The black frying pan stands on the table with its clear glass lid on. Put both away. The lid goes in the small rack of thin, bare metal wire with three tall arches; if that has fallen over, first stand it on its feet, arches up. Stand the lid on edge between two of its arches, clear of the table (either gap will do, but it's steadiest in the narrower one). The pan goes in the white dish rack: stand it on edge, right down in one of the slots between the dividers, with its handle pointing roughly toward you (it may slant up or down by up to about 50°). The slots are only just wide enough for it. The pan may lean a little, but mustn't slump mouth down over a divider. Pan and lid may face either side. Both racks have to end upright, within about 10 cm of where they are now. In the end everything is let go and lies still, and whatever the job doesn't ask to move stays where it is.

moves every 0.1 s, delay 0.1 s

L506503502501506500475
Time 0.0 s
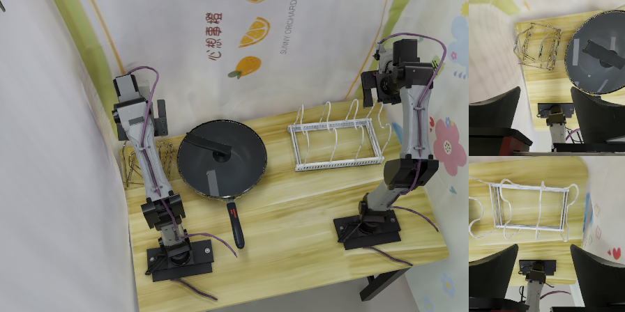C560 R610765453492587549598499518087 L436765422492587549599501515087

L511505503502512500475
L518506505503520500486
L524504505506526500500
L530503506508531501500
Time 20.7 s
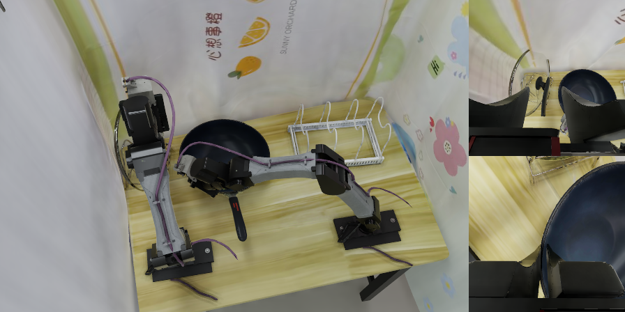C560 R473817405442574534535486592007 L442736420480540590597499522055

R513378518469504531494 L497498497
R515371510467503533494 L497498497
R517364502466502536494 L497498498
R520353493465501538494 L497499498
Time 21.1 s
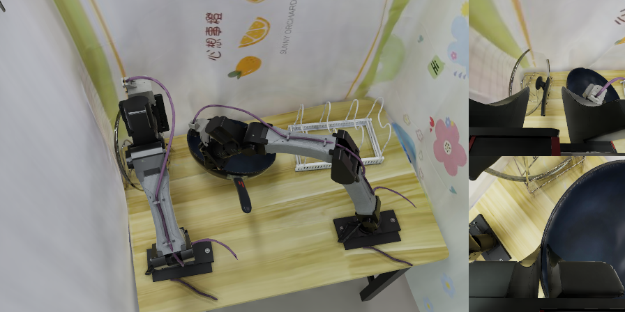C560 R478798416432572515544524586007 L442736420479540589597499523055

R524342488465500540494 L498500499
R529340484465500541494 L498500499
R534338482466500541494 L498500499
R544341482473500540494 L498500499
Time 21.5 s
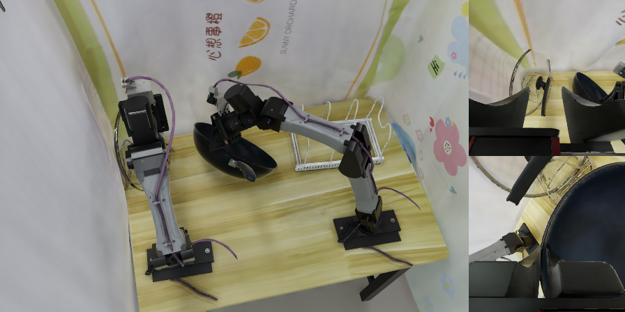C560 R482778420420560499545562564007 L441736419479540589597499524055

R555344486479501538494 L498500499
R567351489488502534494
R575362488493502531494
R578373486497502529494
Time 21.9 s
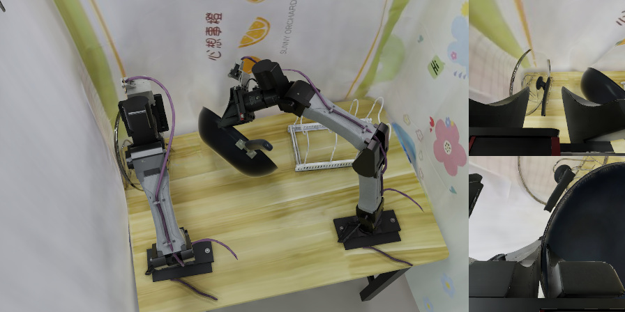C560 R489757425410543497537581546007 L441736419479540589597499524055

R579384483499502527494
R580392480500503525494
R580399477500503524494
R580406475500504524494
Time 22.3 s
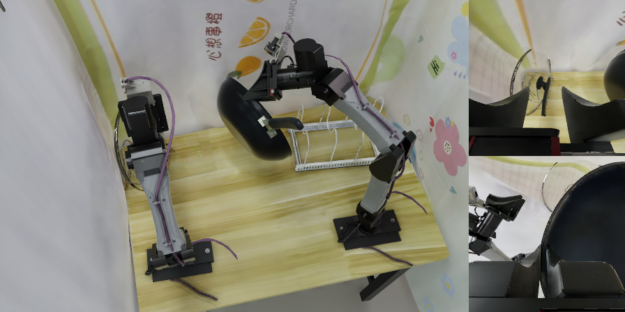C560 R509733434404526510528587540007 L441736419478540589597499524055

R579411474501504524494
R579416473503506523494
R578420472504507522494
R578428471505509521494
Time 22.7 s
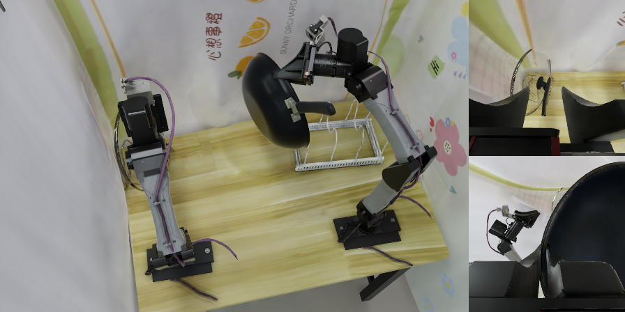C560 R526720440404515523523591535007 L441735419478539589597499524055

R577435470506510520494
R575448470505512517494
R573458471504513515494
R564470472503512512494
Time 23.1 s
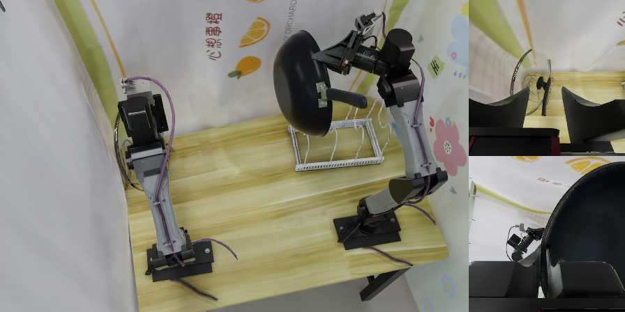C560 R554707447411499547517592534007 L441735419478539589597499524055

R556478473502511511494
R543484473501509509494
R534487472500507508494
R517483470501503506494
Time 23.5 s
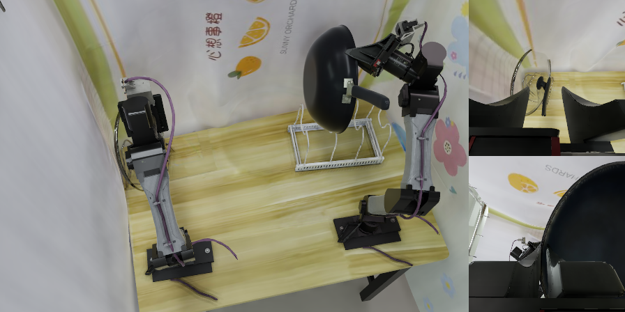C560 R573707450421493561517593532007 L441735419478539589597499524055

R504478468502499505494
R496476468504498504494
R495476468504498504494
R496476470504499504494
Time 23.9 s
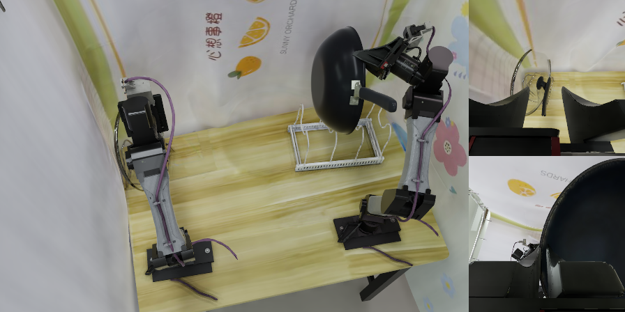C560 R578709450423493563516594529007 L441735419478539589597499524055

R497476471505500504494
R497476472505500504494
R497476473505501503494
R498477473504501503494
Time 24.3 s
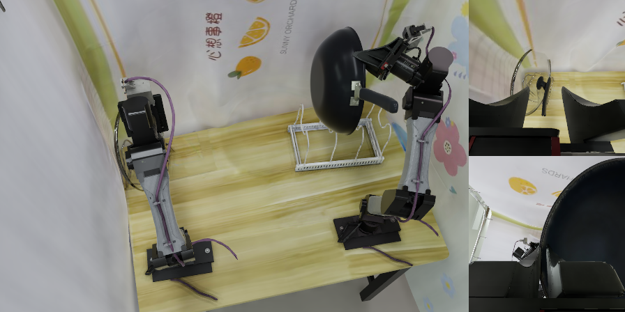C560 R578708449422493562515594529007 L441735419478539589597499524055

R498476473505501503494
R503489478506503507494
R508501483507505511494
R510513486505506513494
R510516489502505514494
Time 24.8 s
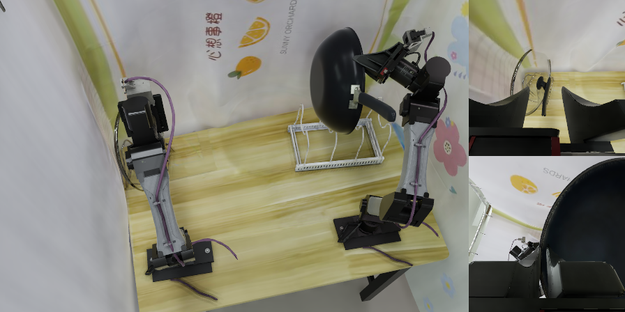C560 R579713449423486562513592536007 L441735419478539589597499524055

R509514489500505512494
R509509489501505510494
R509506488503506508494
R509505487505506507494
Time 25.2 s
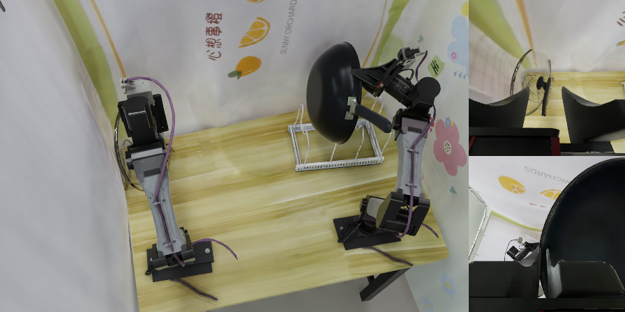C560 R581728451424484563508594534007 L441735419478539589597499524055

R509506489505506507494
R510507491505505507494
R509509492504506507494
R508512494504506507494
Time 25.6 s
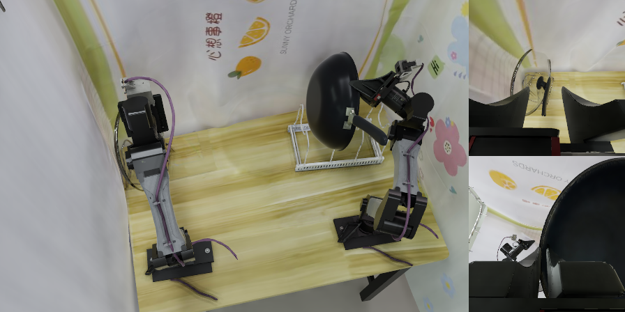C560 R583740451424482563508593537007 L441736419478540589597499524055

R507515495504506507494
R508515496505507507494
R503506499504507504494
R498498501503506501494
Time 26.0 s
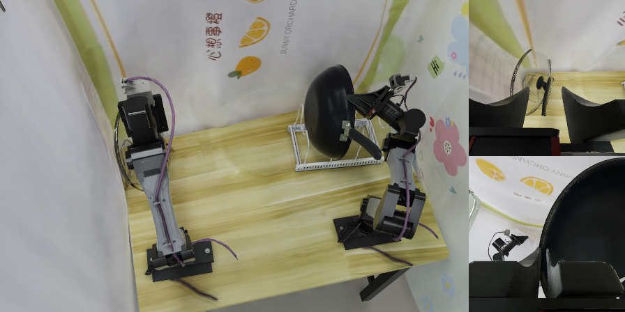C560 R583753449424481562508592538007 L441736419478540589597499524055

R494497502504505497494
R489502500506504494494
R489512499504503493494
R491519498502502493494
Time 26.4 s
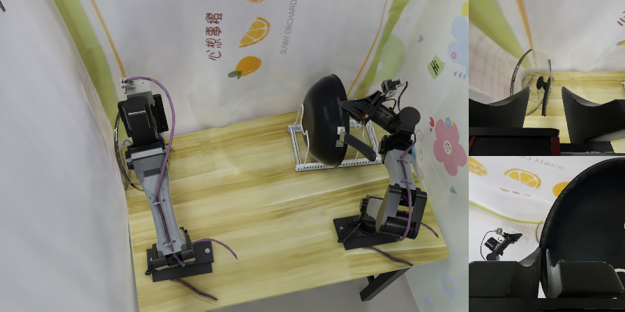C560 R580761450422488561511594533007 L441736419478540589597499524055

R495513497503502494494
R499512499502502496494
R500512500501501497494
R501512500
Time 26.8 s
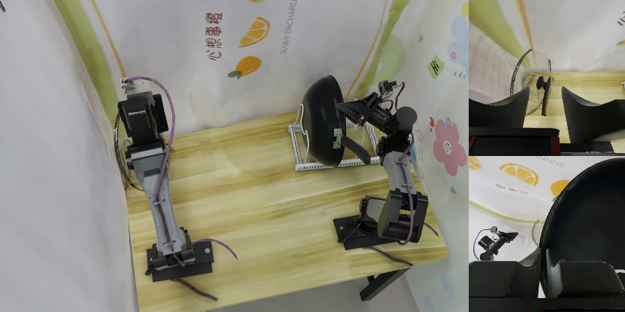C560 R577762449422489561515592535007 L441736419478540589597499524055

R501512500
R501512500
R501512500
R501512500
R500504497500500499540
R500497495501499500540
R501496494500499501533
R501496494500499501506
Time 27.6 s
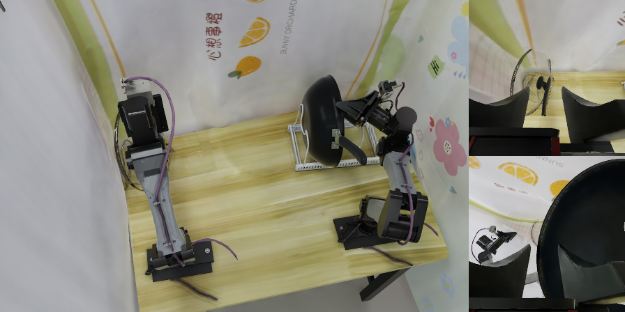C560 R578763449422489561516592536046 L441736419478540589597499524055

R510495493500501501500
R519495491499503501500
R532492488499508501500
R540490486498511501500
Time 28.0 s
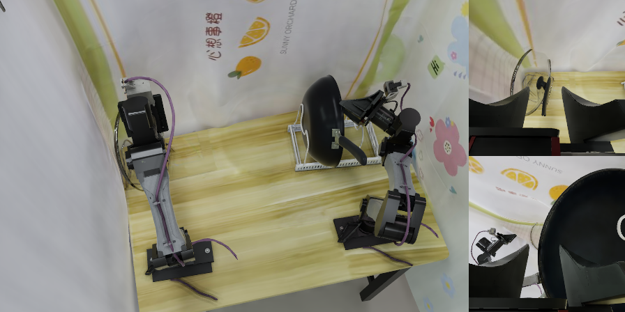C560 R582762449425489565518591536050 L441736419478540589597499524055

R540483485497512502500
R536479486496511502500
R519482488496505502500
R505484489
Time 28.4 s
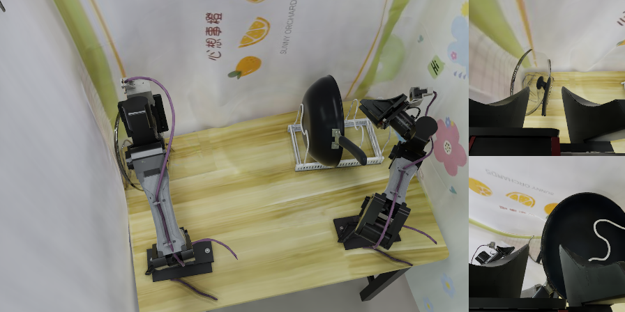C560 R597758448438489578523592531050 L441736419478540589597499524055

R497489490500497500500
R497490492
R498490493
R498490493
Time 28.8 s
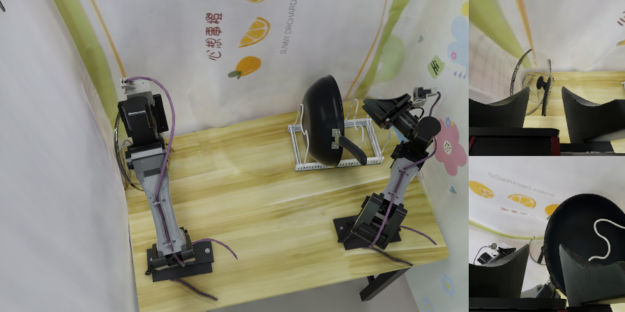C560 R598757447438489578523593530050 L441736419478540589597499524055

R498490494
R499490494
R499490494
R499490494
R498490494
R498490494
R498492494
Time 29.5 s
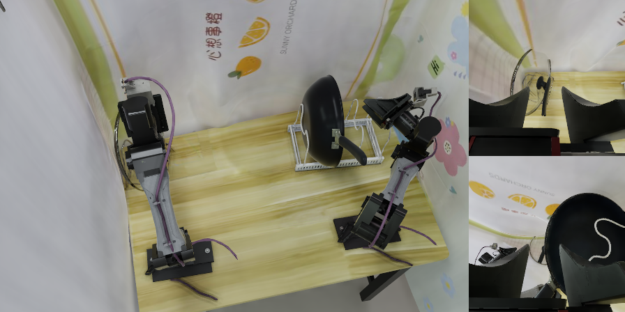C560 R598757447438490578522593530050 L441736419478540589597499524055

R498492495
R498493495
R498492495
R498493495
R498493495
R498493495
R498492495
R498493495
R499493496
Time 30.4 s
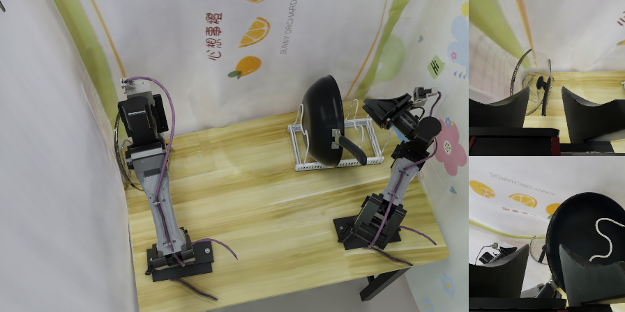C560 R598756446438490577522593530050 L441736419478540589597499524055

R499495497
R499495497
R499495497
R499495497
R499495497
R499495498
R499496498
R500498499
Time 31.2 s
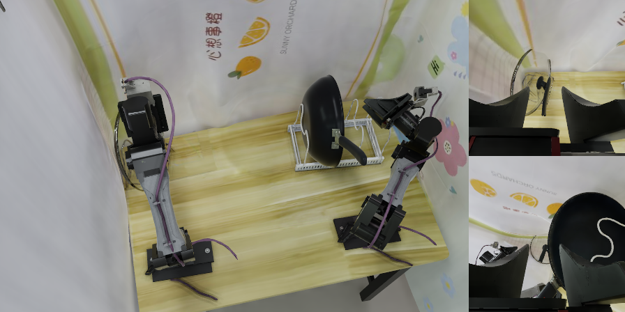C560 R597755446437489577522592531050 L441736419478540589597499524055

hold
hold
hold
hold
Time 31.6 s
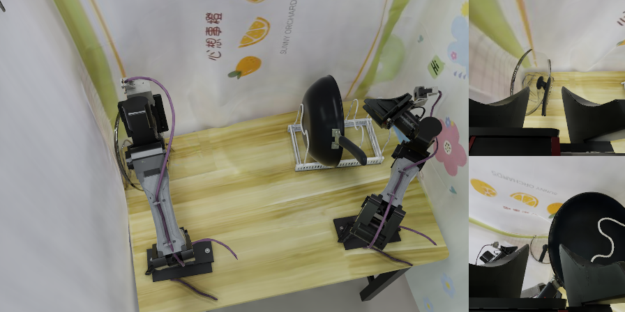C560 R597755446437489577522592531050 L441736419478540589597499524055

hold
hold
hold
hold
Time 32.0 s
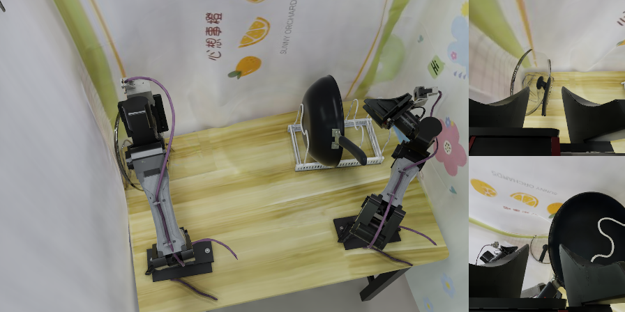C560 R597755446437489577522593531050 L441736419478540589597499524055

done
